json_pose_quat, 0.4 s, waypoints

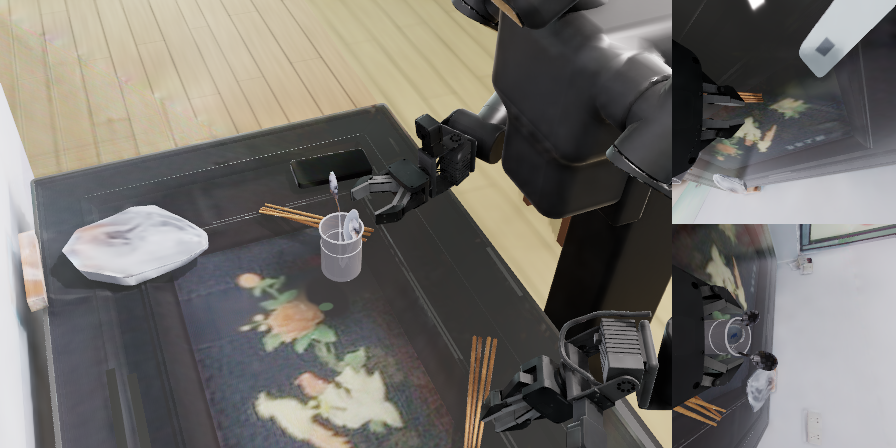R 271 -130 135, 97 23 -10, 23 -97 0, 70. L 244 321 91, 58 -28 -76, 65 -39 65, 23. Camera 666 810 1033, -25 -69 -68, -94 34 0
{"right": {"position": [0.271, -0.130, 0.135], "rotation": [0.079, -0.735, -0.083, -0.668], "gripper": 0.070}, "left": {"position": [0.244, 0.321, 0.091], "rotation": [0.285, 0.812, 0.471, 0.194], "gripper": 0.023}}

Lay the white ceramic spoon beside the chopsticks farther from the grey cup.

{"right": {"position": [0.272, -0.129, 0.134], "rotation": [0.080, -0.733, -0.088, -0.669], "gripper": 0.068}, "left": {"rotation": [0.285, 0.812, 0.472, 0.194], "gripper": 0.024}}
